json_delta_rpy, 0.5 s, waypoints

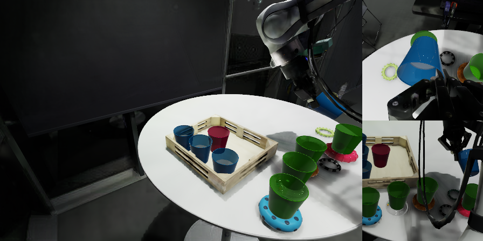R 546 -100 184, -59 -20 -78, -26 97 -5, 6. Camera 286 563 448, 76 -42 -49, -51 -86 -4

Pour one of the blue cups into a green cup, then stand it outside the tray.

{"arm": {"position": {"x": 56.3, "y": 36.5, "z": -20.0}, "rotation": {"roll": 4.8, "pitch": -26.0, "yaw": -2.8}, "grip": 0.00}}
